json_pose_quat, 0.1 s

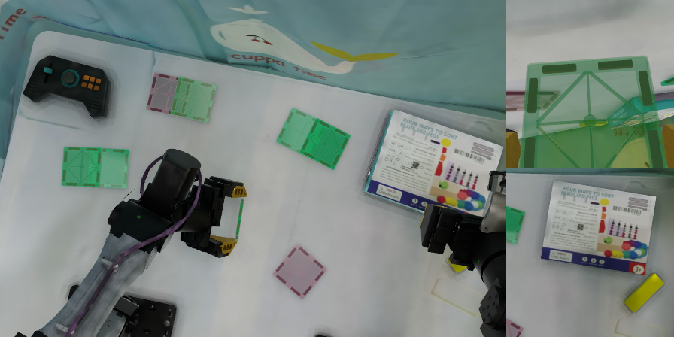R 279 -271 303, 47 0 -89, 3 -100 2, 93. L 215 57 79, 10 -68 -72, 99 0 13, 74. Camera 220 32 1087, 9 1 -100, 20 -98 1
{"right": {"position": [0.279, -0.271, 0.303], "rotation": [0.005, 0.971, 0.016, 0.240], "gripper": 0.093}, "left": {"position": [0.215, 0.057, 0.079], "rotation": [0.303, 0.673, 0.639, -0.216], "gripper": 0.074}}

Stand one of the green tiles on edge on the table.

{"left": {"position": [0.212, 0.051, 0.076], "rotation": [0.290, 0.662, 0.646, -0.246], "gripper": 0.062}}
